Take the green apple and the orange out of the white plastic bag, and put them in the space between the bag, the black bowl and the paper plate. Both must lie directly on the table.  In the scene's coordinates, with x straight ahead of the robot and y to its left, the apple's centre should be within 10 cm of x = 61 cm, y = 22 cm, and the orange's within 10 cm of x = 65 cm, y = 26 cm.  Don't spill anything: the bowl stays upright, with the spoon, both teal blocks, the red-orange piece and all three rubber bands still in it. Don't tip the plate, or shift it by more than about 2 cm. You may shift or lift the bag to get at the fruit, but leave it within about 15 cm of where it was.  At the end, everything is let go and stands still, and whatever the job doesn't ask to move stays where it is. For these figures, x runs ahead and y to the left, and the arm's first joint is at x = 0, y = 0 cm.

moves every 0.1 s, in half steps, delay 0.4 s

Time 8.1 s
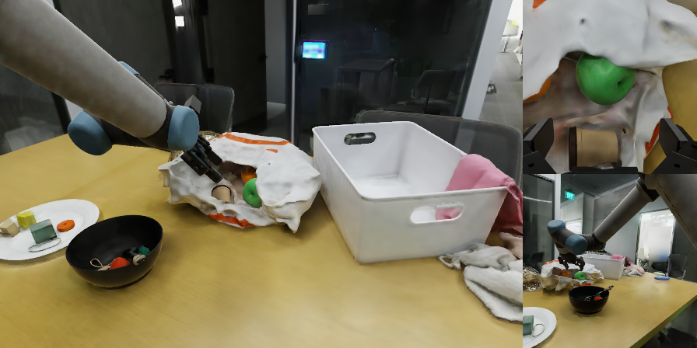C526 R474584423564577507510500401085

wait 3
R512518502
R524534504
R544558506
R559574509
R572576509
R579570510
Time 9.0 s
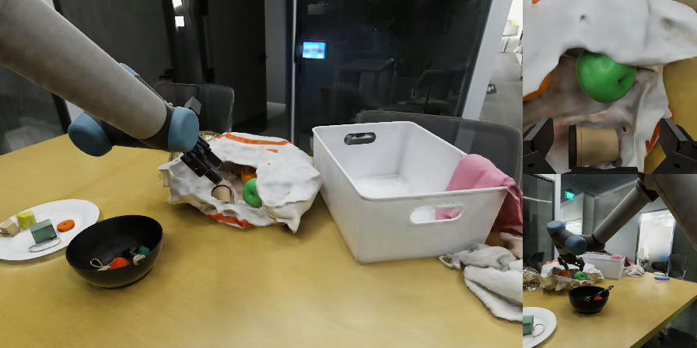C526 R474586423564577506511499401085

R586560509
R588552509
R582542508
R572536507
R562528505
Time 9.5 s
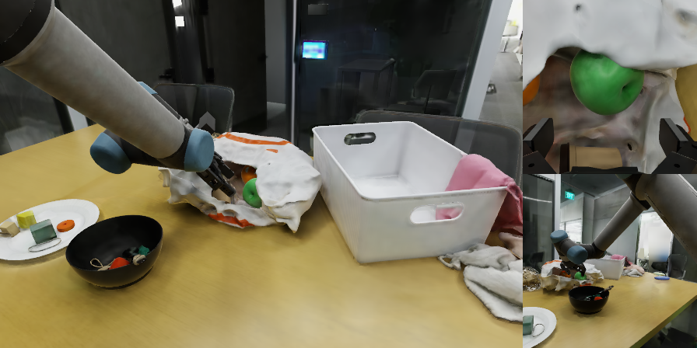C526 R483596425564577506511499401085

R554524504
R540516502
R528510500
R518506499
R512504500
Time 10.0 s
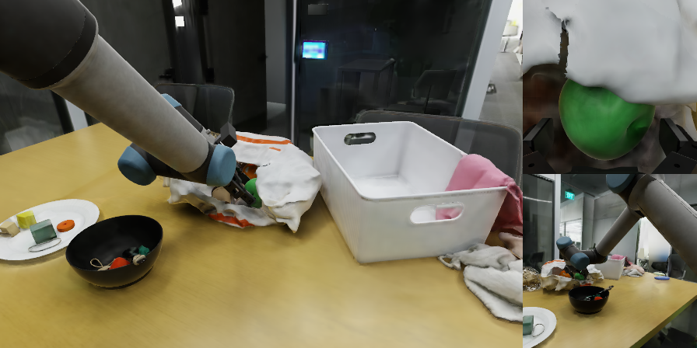C526 R494602426564577506511499401085

R508502499
hold
hold
hold
hold
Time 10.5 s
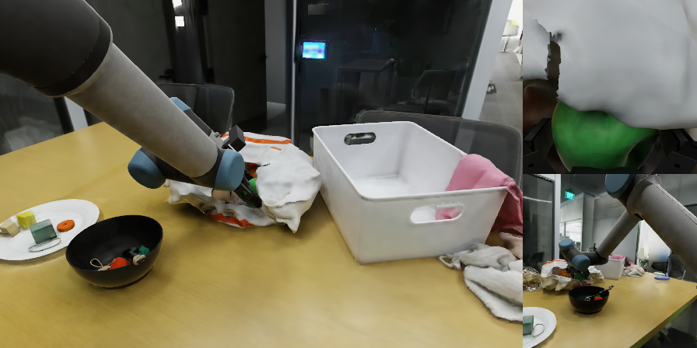C526 R497604426564577506511500401085

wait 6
R498498500500500500460
R498498500500500500460
R498498500500500500460
hold
R500498500500500500460
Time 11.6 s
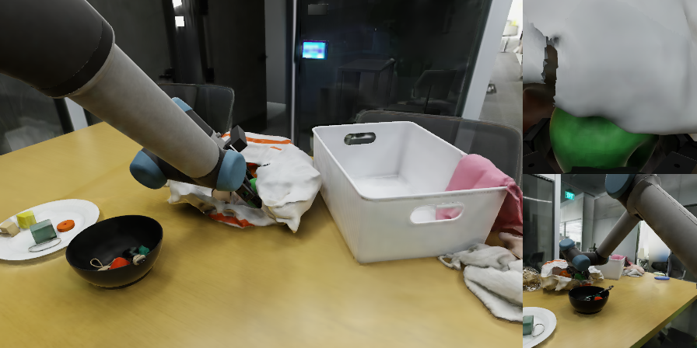C526 R498604426564577506510500401085

R500498500500500500460
R488484498500500500460
R476472498500500500460
R452446495
R432422494
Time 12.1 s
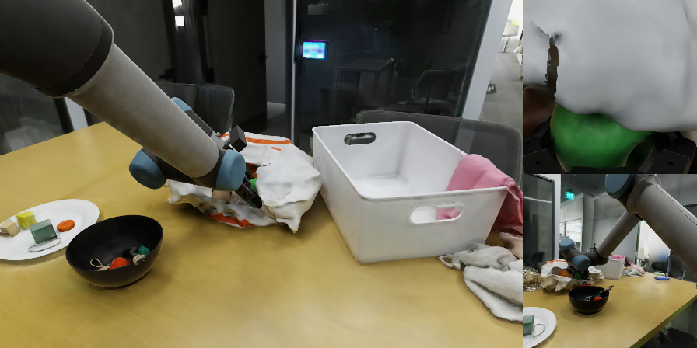C526 R497604426564577506510500401073

R414404491
R404394490
R404398490
R410404491
R427422491
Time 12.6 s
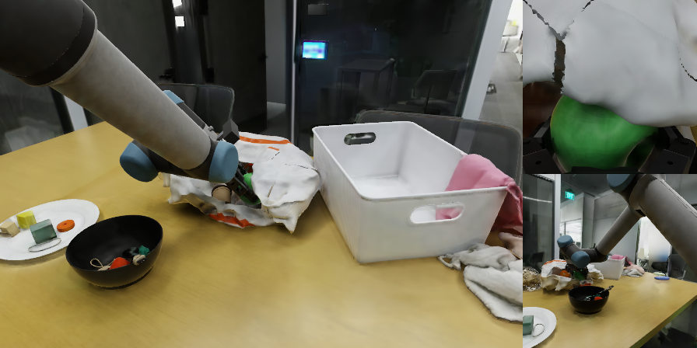C526 R491597425563577506510499401073

R440438493
R460458496
R476474498
R488486500
R494492499
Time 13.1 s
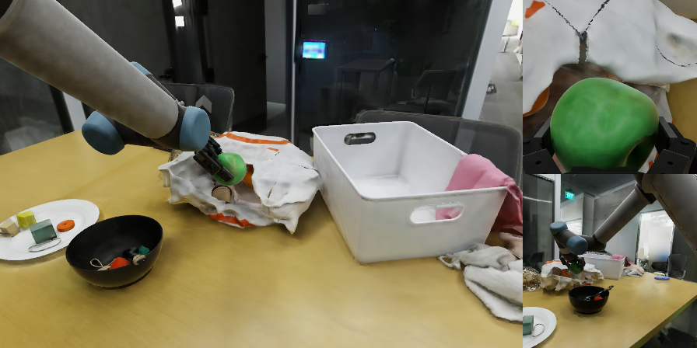C526 R478583424564577506510499401073

R498496500
hold
hold
hold
hold
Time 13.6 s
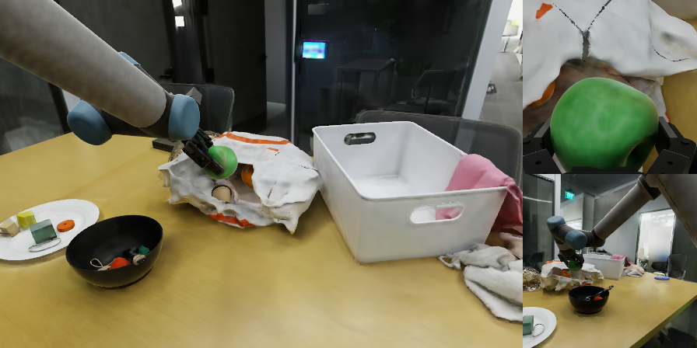C526 R475580424564577506510499401073

R488502498500492502490
R472502496498484502490
R440504493495466505490
R415506489495452509490
R387508485492436513490
R367510482489426517490
R353510480489420519490
R347512479489416519490
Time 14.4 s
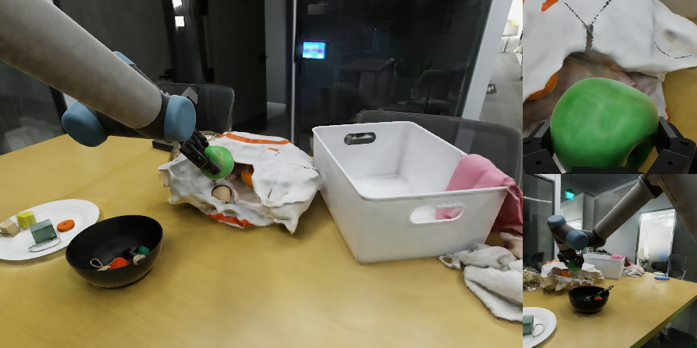C526 R471580423562578511519498402073

R343512479489414519490
R341512478487412518490
R347514479489416517490
R355516480489422517490
R381542482492436513490
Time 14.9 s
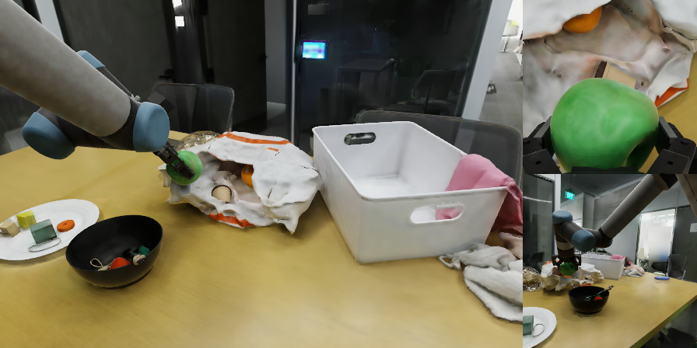C526 R450582420546584528555497417073

R407566486492450511490
R439588491495466507490
R462604494497480506490
R478600497497488504490
R488590498498494502490
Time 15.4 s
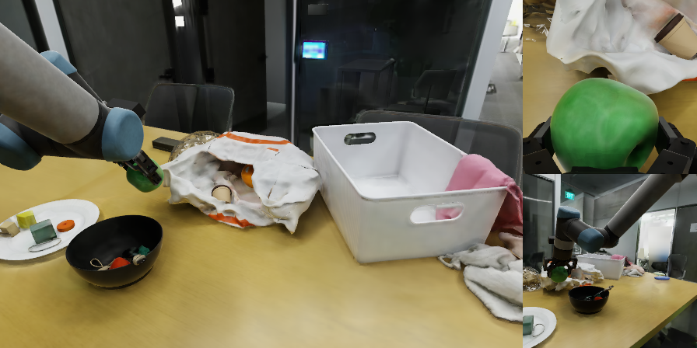C526 R429585417526589538584499445073

R494574497
R496562497
R498544498
R498532498
R498522500500500500514
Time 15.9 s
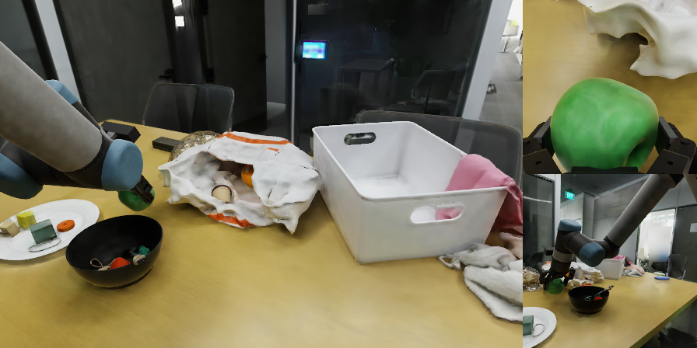C526 R425598417521590539588500452073

R498516500500500500512
R498512500500500500512
R498510498498500500512
R498510498498500502510
R500506498
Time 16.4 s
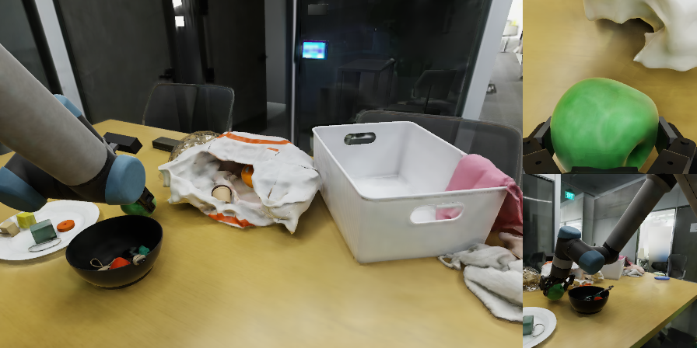C526 R425602417521590539588500453074

R500504498
hold
hold
hold
R502498502
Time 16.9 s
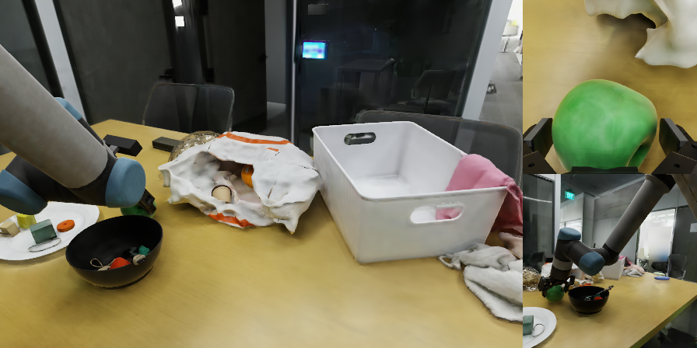C526 R424604417521590538588500453085

R502496502
R502496502
R502496502
R502496502
hold
R497480493
R492462485
R490430474
R487404464
R514388474
R541378486
R586386505505500497500
